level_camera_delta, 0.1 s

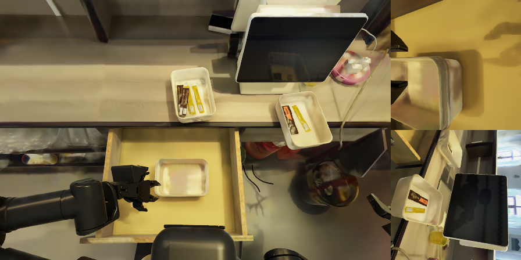R 541 658 108, -47 28 84, 87 0 49, 105. L -127 894 104, 45 89 9, 0 -10 100, 39. Camera 867, 2 93 37, 100 -2 0

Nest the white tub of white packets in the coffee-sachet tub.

L456470507501500499501
